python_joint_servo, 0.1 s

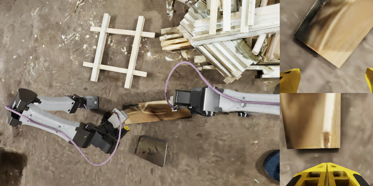R joints 85 65 40 -52 -3 -13, 11 -191 73, -3 24 -97, 99 14 0, 0. L joints -120 87 55 -52 -17 -74, -90 141 68, 22 -23 -95, -71 -71 1, 77. Camera 4 -199 883, 5 29 -96, 1 -96 -29
right.servo_j([1.476, 1.129, 0.701, -0.909, -0.051, -0.223])
right.gripper.move(0.000)
left.servo_j([-2.087, 1.522, 0.964, -0.912, -0.303, -1.288])
left.gripper.move(0.077)

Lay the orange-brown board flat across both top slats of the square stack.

right.servo_j([1.476, 1.128, 0.700, -0.922, -0.051, -0.224])
left.servo_j([-2.090, 1.526, 0.968, -0.939, -0.316, -1.291])
left.gripper.move(0.076)
